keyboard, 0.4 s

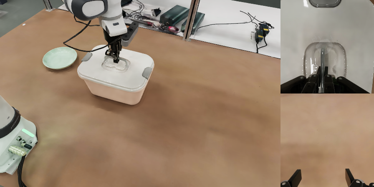R 697 244 505, 2 100 5, 94 0 -35, 87. L -101 540 633, 0 100 0, -34 0 -94, 8. Camera 728, 1 78 63, 100 -1 0

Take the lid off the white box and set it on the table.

L> r35 w2 x8
